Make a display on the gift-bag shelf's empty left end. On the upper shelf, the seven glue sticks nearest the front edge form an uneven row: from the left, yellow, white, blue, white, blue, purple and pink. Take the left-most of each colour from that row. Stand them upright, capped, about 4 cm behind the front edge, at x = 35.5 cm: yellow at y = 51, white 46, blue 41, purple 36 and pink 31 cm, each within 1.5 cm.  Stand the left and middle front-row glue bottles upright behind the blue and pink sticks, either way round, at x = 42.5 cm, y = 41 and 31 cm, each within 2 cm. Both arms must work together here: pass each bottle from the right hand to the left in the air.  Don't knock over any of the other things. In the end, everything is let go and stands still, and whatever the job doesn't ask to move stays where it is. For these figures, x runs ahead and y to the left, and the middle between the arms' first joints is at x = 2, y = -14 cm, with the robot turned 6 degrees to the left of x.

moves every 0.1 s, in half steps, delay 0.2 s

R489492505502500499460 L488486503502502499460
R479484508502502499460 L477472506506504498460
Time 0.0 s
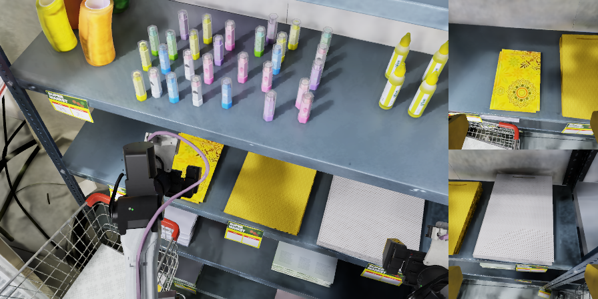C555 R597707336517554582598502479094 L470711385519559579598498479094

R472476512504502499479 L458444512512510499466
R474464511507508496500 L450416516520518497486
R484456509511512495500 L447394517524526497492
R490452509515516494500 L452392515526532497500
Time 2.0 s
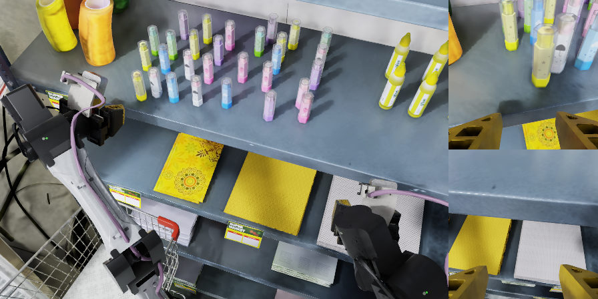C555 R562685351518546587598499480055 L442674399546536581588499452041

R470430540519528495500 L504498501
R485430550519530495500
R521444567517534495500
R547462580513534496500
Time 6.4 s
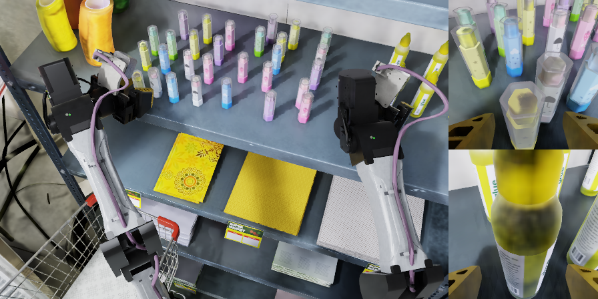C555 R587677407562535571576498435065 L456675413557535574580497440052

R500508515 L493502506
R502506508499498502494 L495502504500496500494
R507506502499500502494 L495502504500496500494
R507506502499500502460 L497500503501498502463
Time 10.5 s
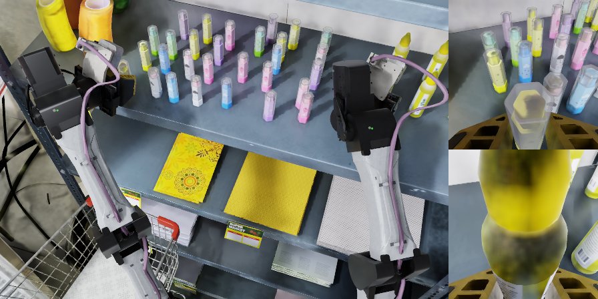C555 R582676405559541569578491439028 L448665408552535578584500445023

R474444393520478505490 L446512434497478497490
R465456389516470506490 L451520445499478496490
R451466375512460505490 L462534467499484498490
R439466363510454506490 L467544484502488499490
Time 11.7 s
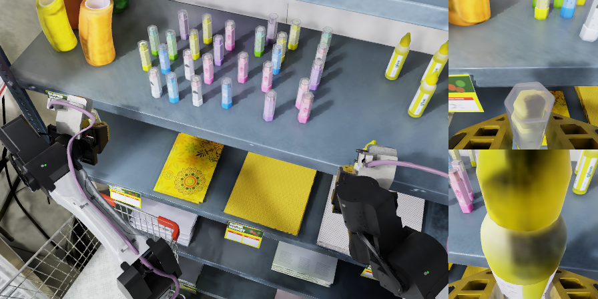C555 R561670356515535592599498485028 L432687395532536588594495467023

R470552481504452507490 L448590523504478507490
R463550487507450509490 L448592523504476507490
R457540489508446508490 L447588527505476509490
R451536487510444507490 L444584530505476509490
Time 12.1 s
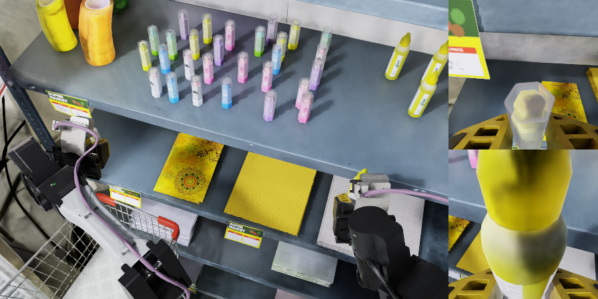C555 R561686350499540592600497503028 L427707397525537590597494476023

R453528486513446509490 L442578539507476509490
R451528487512446507490 L440580546507476509490
R450526485512446507490 L436588555504474505490
R450522483513446509490 L436590561503474503490
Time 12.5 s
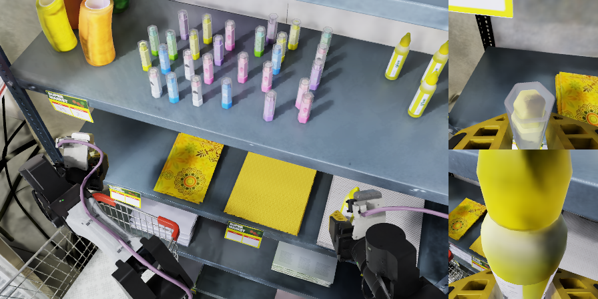C555 R558696349483541590598499520028 L422720399516536592599496484023

R444526485515442508490 L431588571504474505490
R440530486515440508490 L426586577504472507490
R429536493517436508490 L419588591504470507490
R420536497517432508490 L416590600505468505490
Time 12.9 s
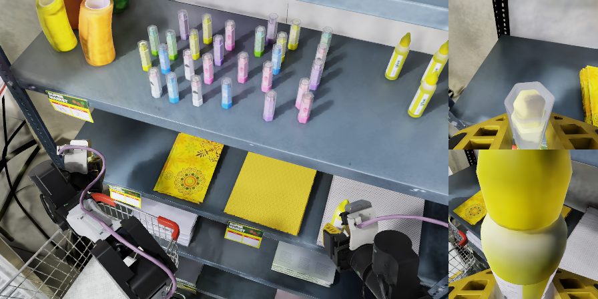C555 R555708348464542583592502539028 L413738408506538592600496495023

R410536504519430507490 L412586610505466505490
R406532514519432507490 L406572616508466508490
R401534524521434509490 L412546603511468511490
R396532531521434509490 L423536588511470511490
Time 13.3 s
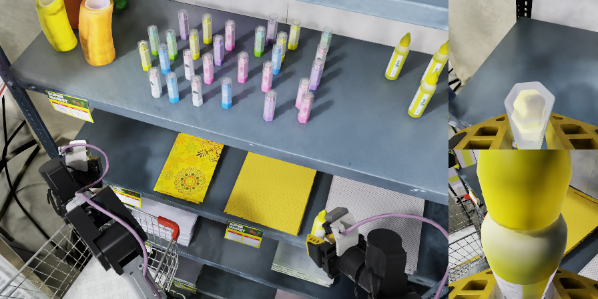C555 R545722350443543570579505562028 L403758423496541591600494507023

R395526531524436510490 L442534562508476508490
R398518535526438511490 L455538548507480504490
R403514531527442513490 L471548531505486503490
R409506530527444515490 L479556522503490503490
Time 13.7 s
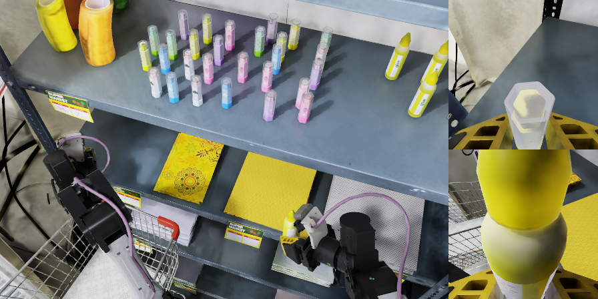C555 R531737357426546549559509580028 L395765433486538591599498516023

R423496521525452516490 L486552516502492501490
R436486516525458516490 L489542513503494503490
R455460508525468516490 L492522515505494503490
R468446505525476516490 L491512513505494503490
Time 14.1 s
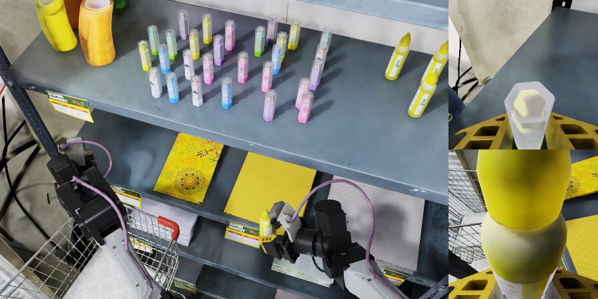C555 R520748361417545534543510590028 L393773434484538591598498518023

R478442502522482513490 L493510512502494501490
R483450499518484512490 L494514510
R484456496513486511490 L496518509
R486460496511486509490 L496518509
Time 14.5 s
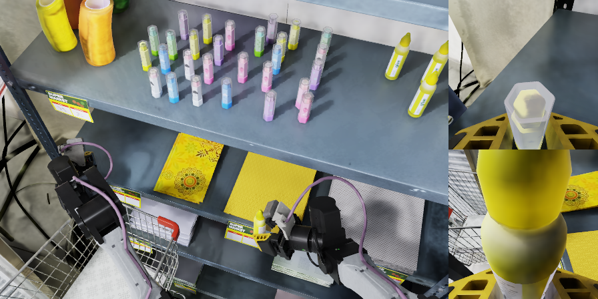C555 R518746362415541533538506592028 L393772434483536592598499519023

R489466497510490507490 L496516509
R493476496508492506490 L497510505
R496488495503496503490 L498510501
R499494496 L499510498
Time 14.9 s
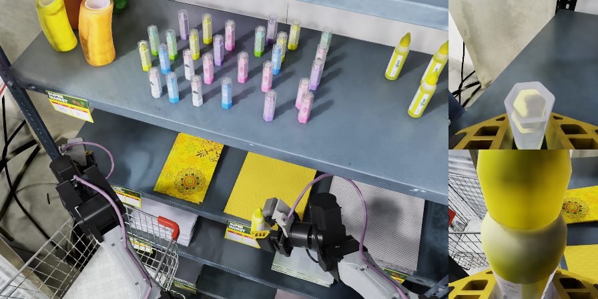C555 R516742362412536530533502594028 L392773436481535592598499520023

R501496498 L501510498
L501510498
L501510498
L503510497
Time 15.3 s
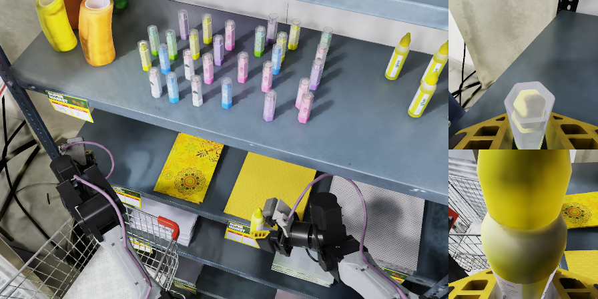C555 R516741362411535529532502595028 L392773436481535592598499521023

R501504502 L503510497
R501504502 L503510497
R501504502 L503510497
R501504502 L503510495
R500504500 L503508497
R501504502 L501508498
L501510496
L501508498
R500504500 L501508498
R500504500 L501508498
R500504500 L501508498
L501508498498500499522
L501508498498500499522
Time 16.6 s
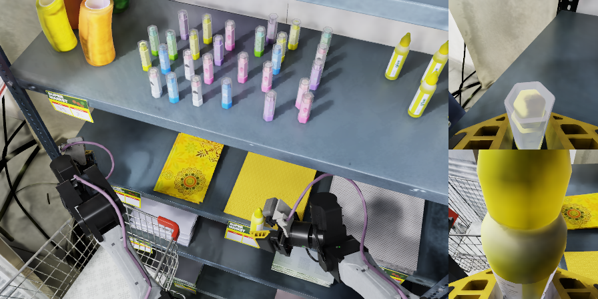C555 R516740362411535530532501595028 L392773436481535592598499521023

L501504498499500498516
L499478502505500505500
L494464508510500507500
L494462508510502507500
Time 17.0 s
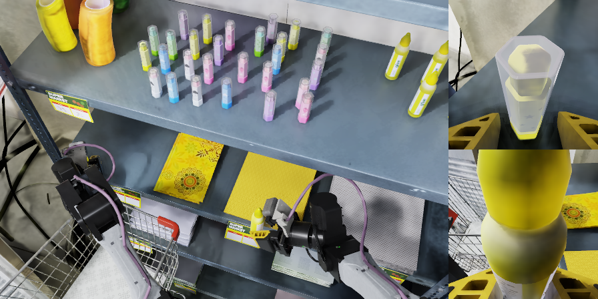C555 R516740362411535530532501595028 L393779434482541589598496521044

L498456492510502507500
L503450474510502506500
L511440451508502506500
L511426437510502507500
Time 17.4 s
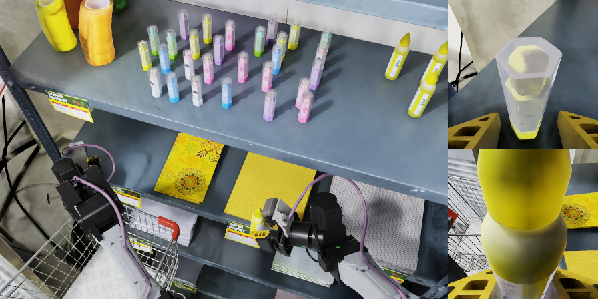C555 R516740362411535530532501595028 L394779433482540590598497521044

L516420437510506507500
L526424443510512507500
L546434456508520508500
L565444459505526505500
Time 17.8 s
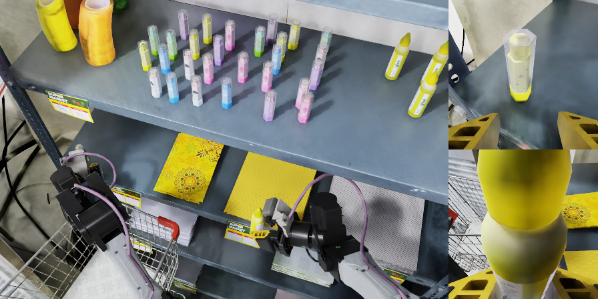C555 R516740362411535530532502595028 L397771422482539590598497521044

L593444453505534503507
L615442445502540501507
L634438438502548501500
L646436435502552501500
